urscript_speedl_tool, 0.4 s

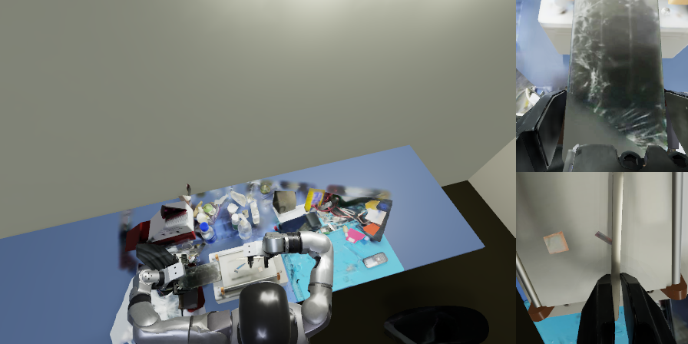R 12 1032 326, -9 100 4, -7 -4 100, 7. L -273 1045 252, 66 73 17, 25 1 -97, 72. Camera 1150, -2 82 56, 100 2 0

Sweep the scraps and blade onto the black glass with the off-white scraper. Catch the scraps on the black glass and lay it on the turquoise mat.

speedl(in_tool([-0.003, -0.038, -0.013, 0.01, -0.22, -0.04]), a=5) # right
rq_move(255) # right
speedl(in_tool([0.000, 0.000, 0.000, 0.00, 0.00, 0.00]), a=5) # left
rq_move(68) # left
